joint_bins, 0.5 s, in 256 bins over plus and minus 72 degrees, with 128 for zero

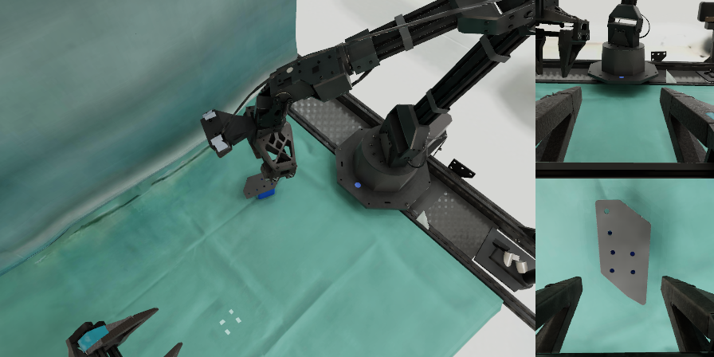R joints -38 -17 46 6 51 -20, 150 -243 120, 4 19 -98, 93 -35 -3, 55. L joints 3 7 64 4 -81 -2, 12 72 207, 0 -98 17, -100 0 1, 56. Camera -112 -27 724, 34 -30 -89, -67 -74 -1

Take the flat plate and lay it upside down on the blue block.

done
